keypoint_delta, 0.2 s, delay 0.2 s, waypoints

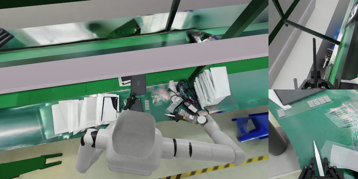R 344 1195 229, -72 63 30, 37 -1 93, 21. L 18 960 336, 46 -22 86, 43 90 0, 6. Camera 1210, 1 93 36, 100 -2 0

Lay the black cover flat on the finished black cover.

R500489501497501496501500504 L499500500499494500504506500
